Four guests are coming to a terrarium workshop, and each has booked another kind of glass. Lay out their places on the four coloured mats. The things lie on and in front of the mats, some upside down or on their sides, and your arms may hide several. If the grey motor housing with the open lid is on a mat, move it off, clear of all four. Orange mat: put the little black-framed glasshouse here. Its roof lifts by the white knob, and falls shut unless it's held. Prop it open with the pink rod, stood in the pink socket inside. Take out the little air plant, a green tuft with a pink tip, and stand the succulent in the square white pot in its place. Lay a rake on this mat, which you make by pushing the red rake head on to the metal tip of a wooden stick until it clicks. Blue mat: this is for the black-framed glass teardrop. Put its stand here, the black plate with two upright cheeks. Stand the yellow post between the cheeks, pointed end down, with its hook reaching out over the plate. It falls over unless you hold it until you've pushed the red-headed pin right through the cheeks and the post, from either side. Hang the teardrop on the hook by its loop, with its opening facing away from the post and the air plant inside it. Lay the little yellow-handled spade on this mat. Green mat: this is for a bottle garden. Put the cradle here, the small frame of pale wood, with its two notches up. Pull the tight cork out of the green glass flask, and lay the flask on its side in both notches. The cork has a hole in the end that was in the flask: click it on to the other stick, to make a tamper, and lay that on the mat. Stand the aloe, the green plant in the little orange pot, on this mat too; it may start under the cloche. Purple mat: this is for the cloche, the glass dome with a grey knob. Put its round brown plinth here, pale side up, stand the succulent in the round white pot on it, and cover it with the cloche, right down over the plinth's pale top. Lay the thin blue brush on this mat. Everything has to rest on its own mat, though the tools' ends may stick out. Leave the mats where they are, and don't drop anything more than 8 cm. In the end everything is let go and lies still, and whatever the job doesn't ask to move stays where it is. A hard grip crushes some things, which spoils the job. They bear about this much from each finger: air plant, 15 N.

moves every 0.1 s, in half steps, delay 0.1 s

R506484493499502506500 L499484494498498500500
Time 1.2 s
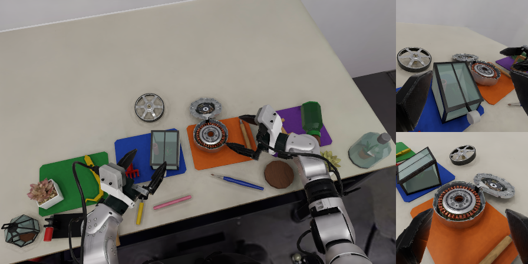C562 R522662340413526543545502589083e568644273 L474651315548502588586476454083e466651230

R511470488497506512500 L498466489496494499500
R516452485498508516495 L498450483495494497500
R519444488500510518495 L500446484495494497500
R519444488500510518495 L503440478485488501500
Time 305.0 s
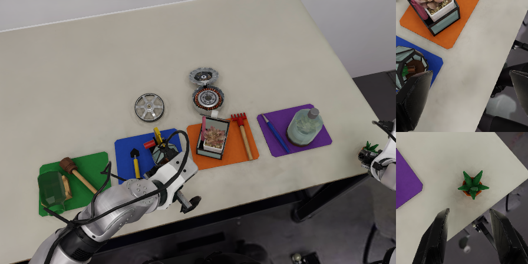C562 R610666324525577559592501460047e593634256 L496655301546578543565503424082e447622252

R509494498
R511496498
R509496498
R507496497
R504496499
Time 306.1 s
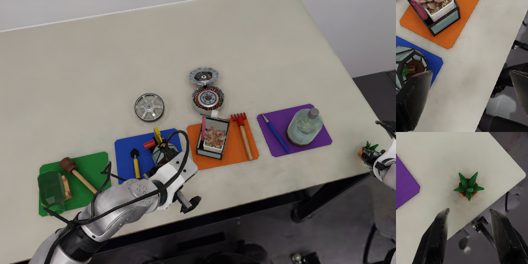C562 R611666324526577559591501458047e592634258 L496655301546578543565503424082e447622252

R513546534498522498500
R514552530497520497500
R515546526497514497500
R513540524498506498500
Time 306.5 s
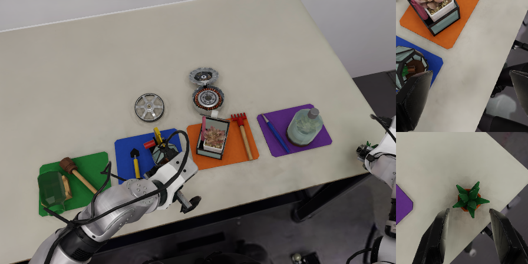C562 R614673330533577555585501447047e589635263 L496655301546578543565503424082e447622252

R512534519
R510532519
R505520513
R503510507
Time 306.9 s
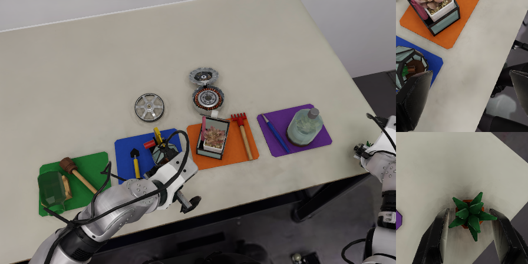C562 R616678333534577554584501446047e588634266 L496655301546578543565503424082e447622252

R499502504500498498460
R497498505500498500460
R497498505500498498468
R497498505500498498470
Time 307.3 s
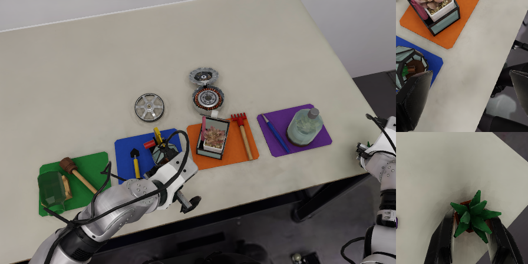C562 R616678333534577554584501446032e588634266 L496655301546578543565503424082e447622252

R497498505500498498470
R497498503500498500470
R497492503
R498486500
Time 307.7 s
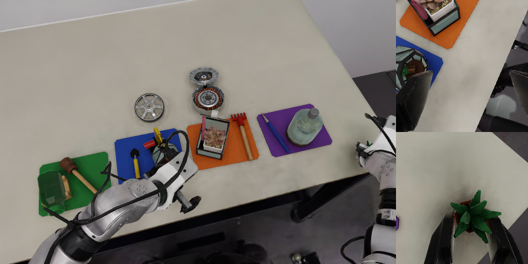C562 R616678333534577554585500447032e588634267 L496655301546578543565503424082e447622252

R500468500
R500450502
R502462500
R498480502
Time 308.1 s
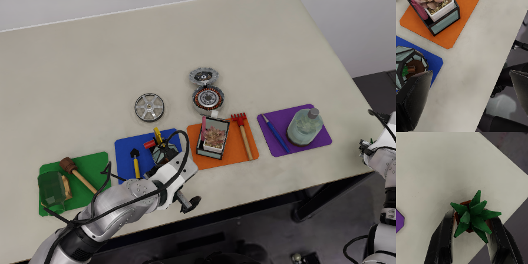C562 R616673333535577554585499447032e588633267 L496655301546578543565503424082e447622252

R500492502
R500494502
R500496502
R500496502
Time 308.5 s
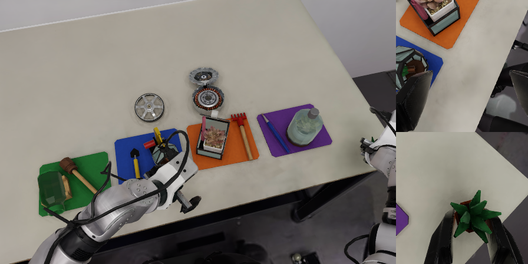C562 R616672333534577554585499447032e589632267 L496655301546578543565503424082e447622252

hold
hold
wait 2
R470496497498492500490 L479500495502494498500
R440494492498484500490 L458500488507488497500
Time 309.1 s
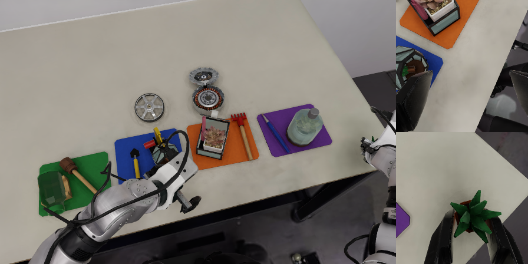C562 R613671333533577554586499449032e588634266 L493656300545578544567503426082e445621248

R416492489498478500490 L446498486509484496500
R440494492498484500490 L468492495511490496500
R441494491498484502490 L468490497511492496500
R436498485498482502490 L461492493509494496500
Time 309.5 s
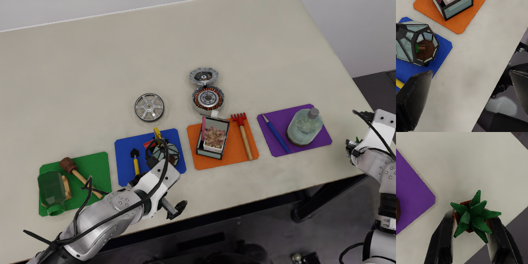C562 R604670332529577556590498457032e587637264 L487656298544575549572504431082e442620241

R414498482498476502490 L443494489509492496500
R440498486498482502490 L466490496509496496500
R440500486500482502490 L466488498511498496500
R435502481500482502490 L458490495509500496500
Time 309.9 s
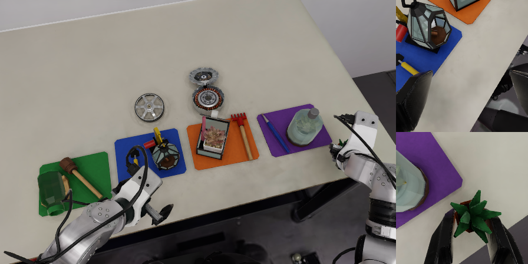C562 R592669330522578559594498467032e584641263 L479656296543573553575504434082e440617232

R415504478499476504490 L441492491507498497500
R440502484500482502490e499506487 L459488499508500500500
R440504484500480502490e505502487 L480488506506500499500
R428506482500478502490 L495494505
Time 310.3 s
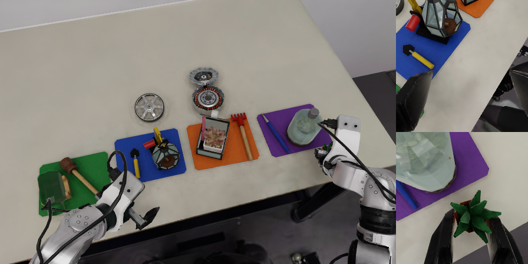C562 R582669327516577562597498478032e582643261 L472655294544570556575505434082e440613227

R406506479499472506490 L494500501
R434506483499480504490 L496500501
R436508483497480503490 L496500499
R426508481499478504490e497504495 L496502499
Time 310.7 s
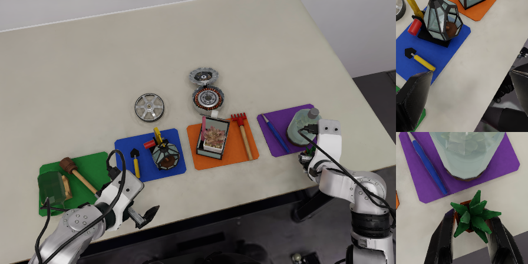C562 R570668325506577564599500490032e581644260 L472655295544570556575505434082e440613227

R409508477499472504490e495506497
R434506483499480504490
R432508484499480506490
R425506485499476504490
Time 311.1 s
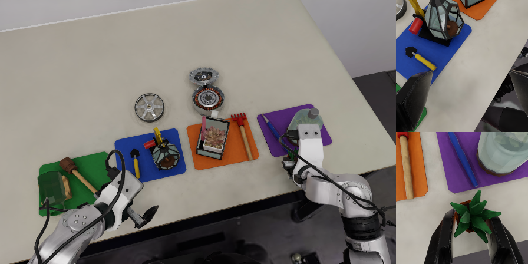C562 R557669322496576565600502505032e580645260 L472655295544570556575505435082e440613227

R408506481501472504490
R434506483500478502490
R434506485500480502490
R429504488500478502490
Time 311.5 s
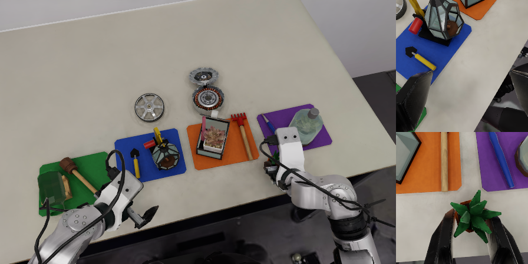C562 R544668320485575564598504518032e576647262 L472655295544570556575505435082e440613227

R411504486499472504490e475504519
R438506486498480502490e487500513
R436508483498480502490
R426508481496478501490
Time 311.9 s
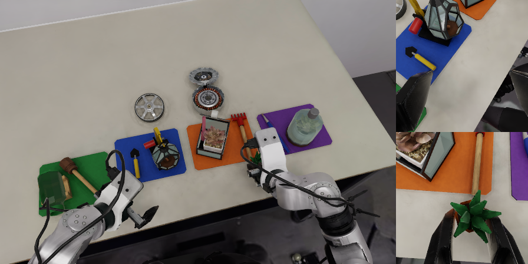C562 R535668319478575563596504529032e573647265 L472655295544570556575505435082e440613227

R410504479496474499490
R439508482496482499490
R440510474493482494490
R433508468490480491490
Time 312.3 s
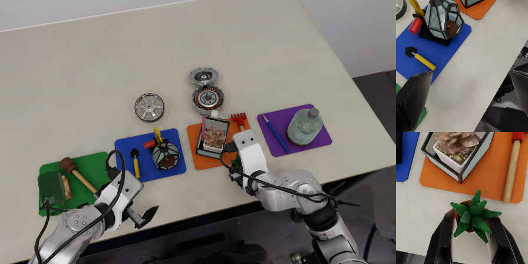C562 R524668317472575560592503539032e567647269 L472655295544570556575505435082e440613227

R415506460486474491490
R442508466489482493490
R448512459484484490490e473490520
R450512458482486488490e470484524
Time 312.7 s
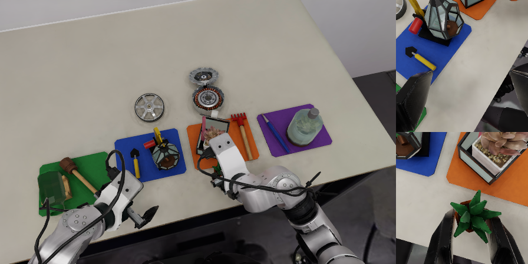C562 R513668313470579553588500548032e560646273 L472655295544570556575505435082e440613227

R443510454480484489490
R461528462478492489490
R475536474478498489490
R486530482483502492490
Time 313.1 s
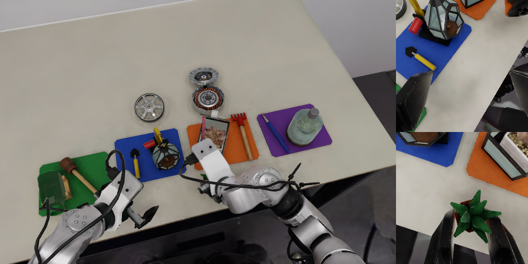C562 R507671308474587543585500552032e557644276 L472655295544570556575505435082e440613227

R490526490487502495490e494492509
R490522491488502497490e498492510
R488522489488500497490
R488522489488502497490
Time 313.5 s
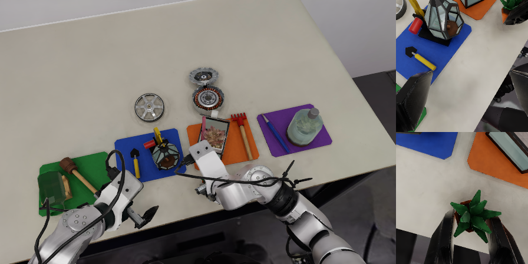C562 R507675307479590538587500550032e556643277 L472655295544570556575505435082e440613227

R488514491492500498490
R489514493
R491514494
R489516493
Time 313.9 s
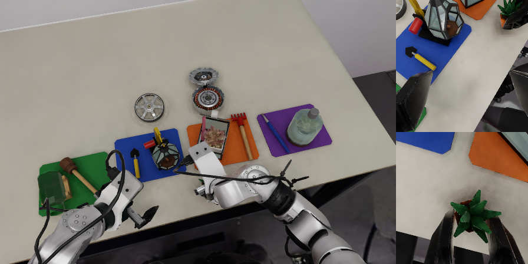C562 R507677307480591535587500549032e555643277 L472655295544570556575505435082e440613227

R489512493
R491508494
R492504492
R492504492
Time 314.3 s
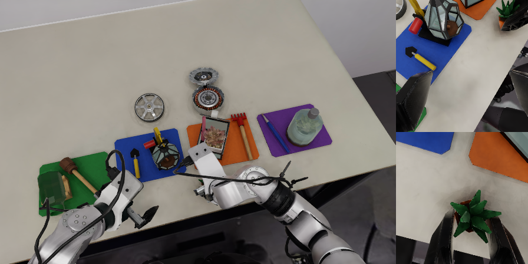C562 R507678307480591536587500549032e555643277 L472655295544570556575505435082e440613227

R490504491496498501522
R492504492496498499522
R494502492496498499518
R495500497
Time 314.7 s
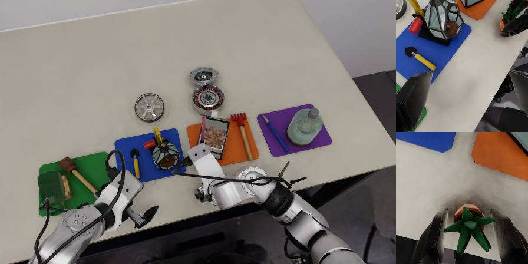C562 R507679306480592535587500549052e555643277 L472655295544570556575505435082e440613227

R495498497
hold
hold
hold
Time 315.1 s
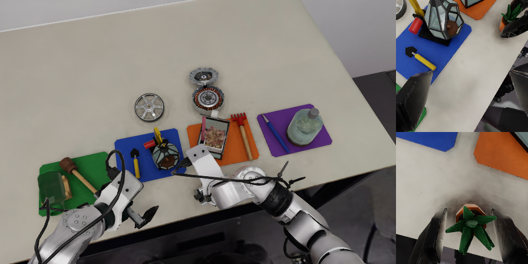C562 R506679306480592534587501549052e555643277 L472655295544570556575505435082e440613227

hold
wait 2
R509500486502498500500
R519500471503498503500
R522498458505496505500
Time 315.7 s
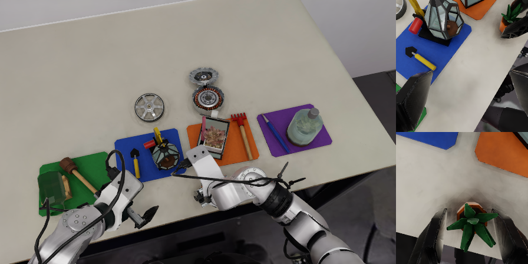C562 R507679304479592534586501550052e556644275 L472655295544570556575505435082e440613227

R526496459507496504500
R525494461509494506500
R527494463509494506500
R529488480510494509500e551500483 L528510502500494500491
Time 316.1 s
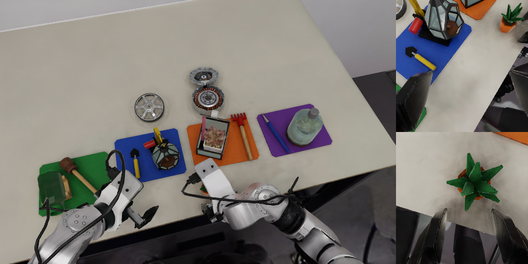C562 R512679296475590536585502553052e563647270 L472655295544570556575505435082e440615228

R530484497514494511500e556490490 L556520505500486500491
R530484505514494511500 L577526503498482500494
R532474513518494519500 L579532494497474495490
R544462531524494522500 L578536489498470491490
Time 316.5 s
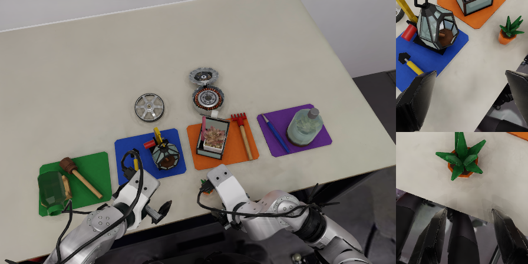C562 R517676296468585541582504557052e572646267 L482658297537569562583506444070e442622231

R536468529519496517500 L554524488497478493494
R530458538517496514500 L544518487499482494485
R529452544515496514500 L543518489501482494486
R542448551518498512500 L558518489503482488492
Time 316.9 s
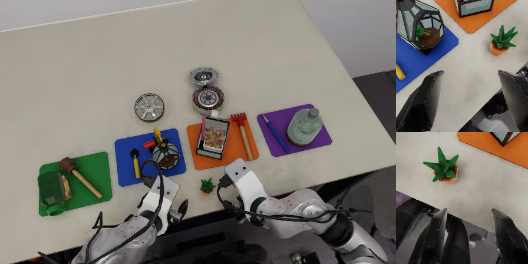C562 R523669302458577549580505560052e580643265 L491662296531567568590502457052e446632235

R529460535512498511500 L543510491502488492500
R526466529507500506500 L537510490503488497500
R525470526502498502500 L539510492502490498500
R527472525 L543510491502490498500
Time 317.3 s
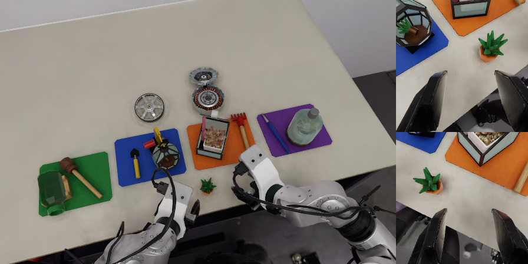C562 R527662308453572552578505563052e585638266 L498664295527565571594498466051e451639236

R524478520496500499500 L532508495502492500500
R521484515 L526508496502494500500
R517486514 L522506495502496500500
R517488514498502500500 L520506494502496500500
